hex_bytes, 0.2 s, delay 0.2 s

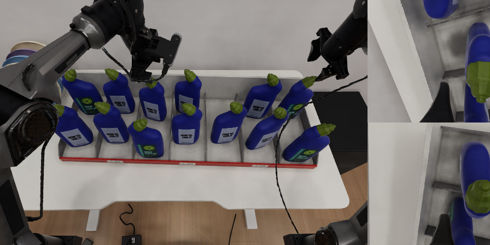R 384 450 448, 4 98 20, 14 19 -97, 60. L -84 448 436, 11 97 23, -29 25 -92, 62. Camera 725, 1 86 51, 100 -1 0

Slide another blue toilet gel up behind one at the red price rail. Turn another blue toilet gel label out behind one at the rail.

80280A8028008008006548057FC8018008008005F3
